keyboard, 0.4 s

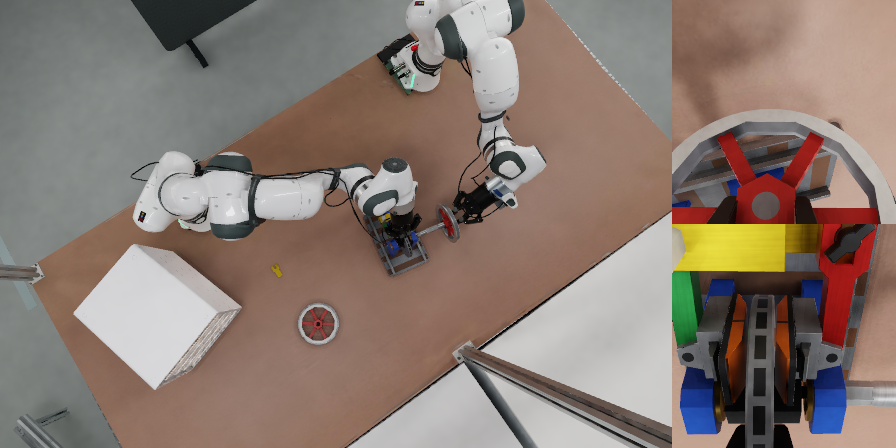R 227 1308 195, 20 87 -44, 92 -1 40, 13. L 410 1346 264, -59 67 -45, 37 -27 -89, 31. Camera 1466, -1 98 18, 100 1 0

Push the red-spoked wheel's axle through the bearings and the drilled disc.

R> x13 L> a9 s4 x30
